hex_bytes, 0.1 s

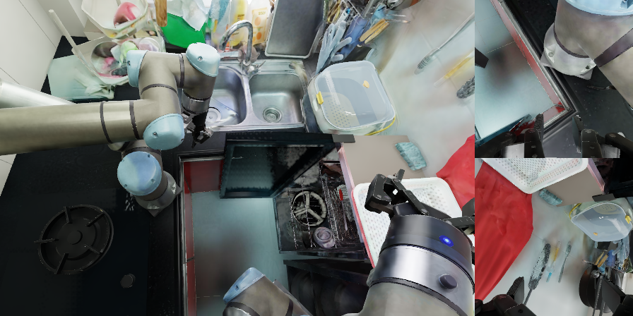R 333 293 88, 67 33 66, -74 32 59, 87. L -93 661 337, -18 96 -19, -90 -9 43, 36. Camera 1373, 10 92 39, 99 -10 0

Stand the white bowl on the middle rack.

80080080080080080000079395A7BC7D082E76695A
